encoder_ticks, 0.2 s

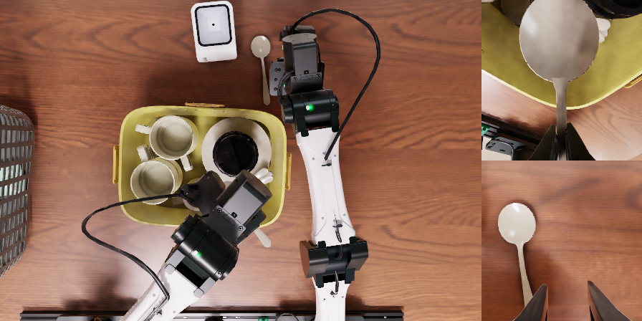R joints 9 149 143 -59 2 8, 593 -167 97, 41 3 -91, 2 -100 -2, 26. L joints -41 121 127 -86 15 -85, 300 -70 220, -6 -28 -96, 69 -71 16, 7. Camera 458 -52 1018, -7 -1 -100, 1 -100 1
2147,3749,3678,1377,2073,2139,26,1581,3430,3489,1068,2218,1083,7

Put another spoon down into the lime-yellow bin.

2147,3749,3678,1377,2073,2139,26,1626,3426,3393,1112,2349,895,0
